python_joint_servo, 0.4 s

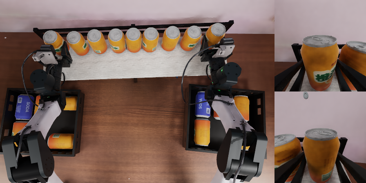R joints -7 135 86 48 -11 -1, 652 -292 180, 100 8 0, 8 -100 2, 65. L joints 10 129 77 51 10 -1, 619 336 178, 100 1 -2, 2 -100 2, 66. Camera 297 -4 849, 19 2 -98, 1 -100 -1
right.servo_j([-0.128, 2.355, 1.503, 0.840, -0.196, -0.024])
right.gripper.move(0.065)
left.servo_j([0.179, 2.252, 1.345, 0.892, 0.174, -0.011])
left.gripper.move(0.066)

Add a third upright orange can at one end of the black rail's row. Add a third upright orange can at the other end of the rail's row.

right.servo_j([-0.122, 2.407, 1.523, 0.890, -0.199, -0.008])
right.gripper.move(0.025)
left.servo_j([0.177, 2.302, 1.363, 0.945, 0.187, -0.003])
left.gripper.move(0.024)
